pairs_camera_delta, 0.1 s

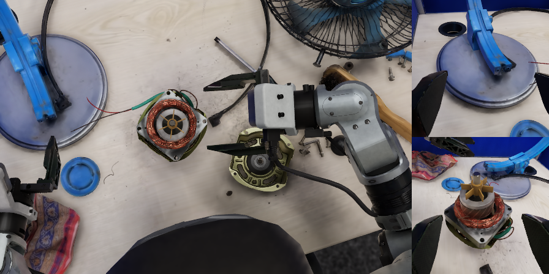R 11 -26 599, -95 7 30, -5 -100 7, 70. L -256 12 635, -2 -87 49, 100 -5 -4, 82. Camera 709, 0 -19 -98

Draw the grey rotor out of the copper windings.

R: position x=-4 y=+2 z=-7 rotation rx=+0.2 ry=-1.2 rz=-0.7 grip=-1
